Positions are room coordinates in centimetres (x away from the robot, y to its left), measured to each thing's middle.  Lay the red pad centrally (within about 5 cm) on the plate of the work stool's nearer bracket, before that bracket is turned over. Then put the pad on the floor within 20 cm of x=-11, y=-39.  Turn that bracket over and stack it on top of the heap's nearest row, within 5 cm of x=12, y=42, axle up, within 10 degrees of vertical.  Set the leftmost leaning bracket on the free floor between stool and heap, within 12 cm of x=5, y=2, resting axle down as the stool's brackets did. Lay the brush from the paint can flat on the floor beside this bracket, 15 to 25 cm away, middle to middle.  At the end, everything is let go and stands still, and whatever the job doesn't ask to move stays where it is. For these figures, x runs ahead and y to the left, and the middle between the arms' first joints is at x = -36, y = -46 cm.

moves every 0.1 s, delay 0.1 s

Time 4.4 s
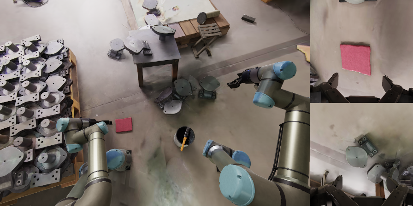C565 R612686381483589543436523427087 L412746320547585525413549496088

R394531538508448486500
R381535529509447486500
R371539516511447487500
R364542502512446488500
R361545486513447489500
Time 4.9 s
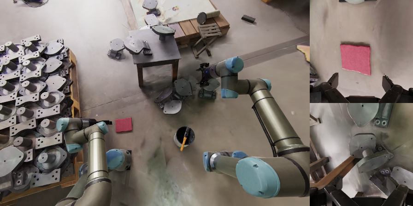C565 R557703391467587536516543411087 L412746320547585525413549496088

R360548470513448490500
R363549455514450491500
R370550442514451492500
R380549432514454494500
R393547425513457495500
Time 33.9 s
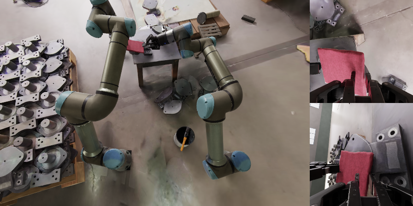C565 R478678441410544503544589513023 L449669439518597517402518502023

R497502500 L504501501
R497502500 L504501501
R496502500 L503501501
R496501500 L504500501
R497500500 L505499501
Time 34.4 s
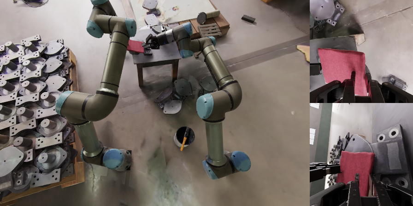C565 R477677441410544503544589512023 L449669439517597517402517501023

R498495499 L506495501
R499492499 L508492501
R501488500 L509489502
R502486501 L510490503
R502484501 L510488504
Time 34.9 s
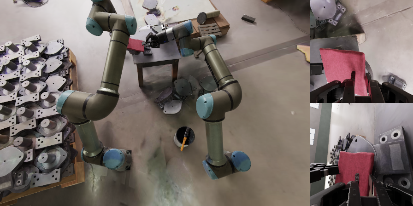C565 R478674441410544503544589512023 L450664439517597517402517501023

R501489500 L508494503
R499495499 L507499502
R498500498 L505504501
R497500498 L505504502
R497499498 L505504502
R497499498 L505504502
R497499498 L505504501
R497499498 L505504501
R497499498 L505504501
R497499498 L505503501
R497499498 L505503501
R497499498 L505503501
R497499498 L505503501
R497499498 L505503501
R498499494 L505503497
R498498489500501499500 L505503493499502500500
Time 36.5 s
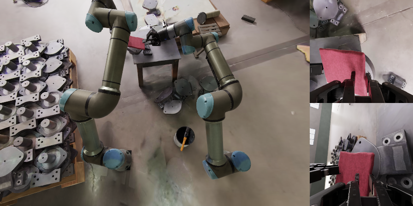C565 R479671442410544503544589512023 L451662439517597517401517501023

R498497483500502499500 L506502488500503499500
R498496481500503498500 L505500487500503499500
R498498481 L506500486500503498500
R498498481500502498500 L505500487499503498500
R497498482500502498500 L505500486500503498500
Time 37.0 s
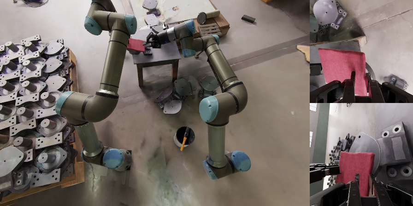C565 R480671435412546506547588510023 L452662434519597516402518505023

R497498481500502498500 L505500486500503498500
R497497482500502498500 L505500486500503499500
R498498481 L505501487499503498500
R498498481500502498500 L505501486499503499500
R498498481500502498500 L505501486499503498500
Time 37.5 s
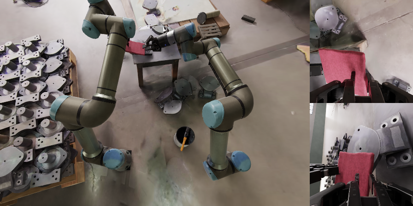C565 R480670428414549509550586508023 L452662427521597515402520508023

R497497484 L505500488
R498498484500502499500 L505500488500502498500
R497498483500502499500 L505500487500502498500
R498498481500502498500 L505501486500503498500
R497498482500502498500 L505500486500503498500
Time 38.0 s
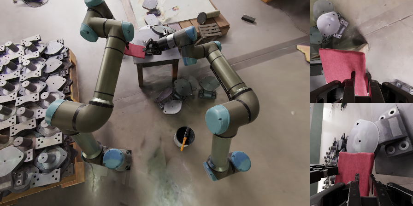C565 R480670421416552513553585506023 L453662421523596514403521511023

R498498481500502498500 L505501486500503498500
R498498483 L505500488499503499500
R498498483499501499500 L505501488499503499500
R498499483499502498500 L505501488499503499500
R498499482500503498500 L505502486500503498500
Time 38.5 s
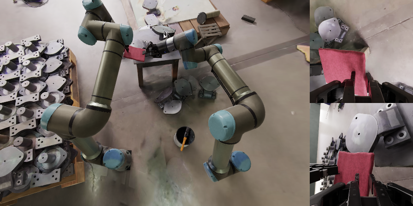C565 R481670414418555515555583503023 L453662415524596512404523515023

R498500482500502498500 L506501486500503498500
R498500482500502498500 L505502486500503498500
R498500485 L505501489500503498500
R498502486500502499500 L506504490499503498500
R499504486500502499500 L506506489499503498500
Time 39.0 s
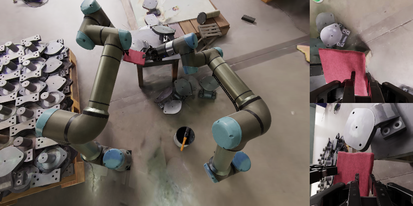C565 R481670407420557518558581501023 L454663410527596511405524518023

R499506483500502498500 L506508487499503498500
R499506483500502498500 L506508487500503498500
R499507484500502498500 L506508488500503499500
R499505489 L506506492
R499505489500501499500 L506507493500502499500
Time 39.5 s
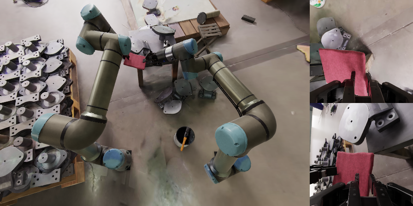C565 R482673401423560521561579498023 L454667405528595510406526522023

R499507489499502499500 L506509493499502498500
R500509486499503498500 L507512490499503498500
R500509486500502498500 L507511490499503498500
R500509485500502498500 L506511489500503498500
R499507489 L506508492500503498500
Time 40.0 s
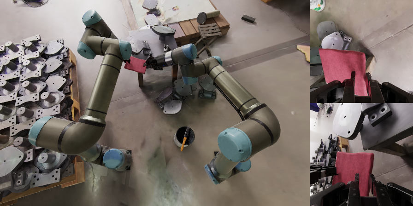C565 R483677396425562523563578496023 L455671401530595508407528524023

R499508489499502499500 L506509492500503499500
R500509489500502498500 L506510492500503499500
R500510486500502498500 L507512489499503498500
R500509486500502498500 L507511490499503498500
R500509486500502499500 L507511490499503498500
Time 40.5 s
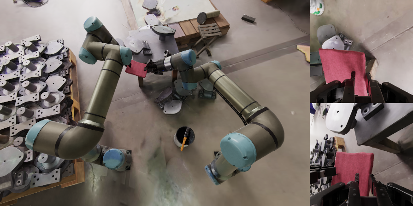C565 R484682391428564525565576493023 L457676397532594507408529528023

R499507489500502499500 L505508492
R499507489500502499500 L506509492500502499500
R500508489499502498500 L506509491500502499500
R500510486499502498500 L507512490500503498500
R500510487500502498500 L506511490500503498500
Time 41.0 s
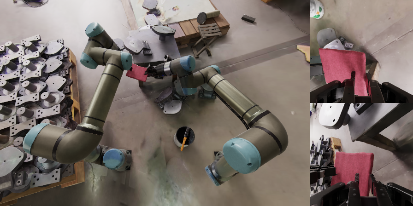C565 R485686386431567528567574489023 L458681393533594506410530530023

R500510486500502498500 L506511490499503498500
R500507489 L505508492499503499500
R500507490499502499500 L506509492499503498500
R500508489500502499500 L506510491500503498500
R500510487500503498500 L506511490500503498500
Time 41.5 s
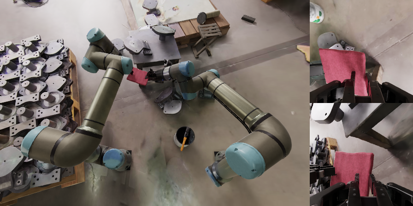C565 R486690381434569530568572486023 L459685389535594504412532534023

R500510487500502498500 L506511490500503498500
R500510487499502498500 L506511490499503499500
R500507490 L506508492
R500507490500502499500 L506508492500502499500
R500508489500502499500 L506510491500502498500
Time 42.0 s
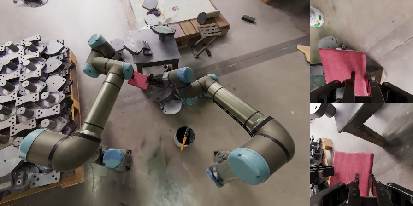C565 R487694377437571531570570484023 L460690385536593502413533536023

R500510486500503498500 L506512489500503498500
R500510487500503498500 L506511489499503498500
R500510487500503498500 L506511489499503498500
R500507490 L505508492499503499500
R500507490499501499500 L506508492500503499500
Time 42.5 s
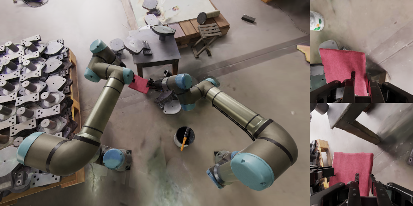C565 R487699371440573534571567480023 L461695380538592500415535540023

R500508489499502499500 L506509492
R500510487499502498500 L506512489500503498500
R500510487500503498500 L506511489499503498500
R500510487 L506511489499503498500
R500507490500502499500 L505508492
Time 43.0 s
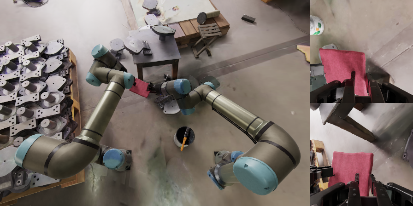C565 R488704366444575535572565477023 L462700376539592498417536542023

R500507491500502499500 L505509492500502498500
R500508490499502498500 L506509492500503498500
R501510487499502498500 L506512490500504498500
R501510487499502498500 L506511490499503499500
R501510487500503498500 L506511489499503499500
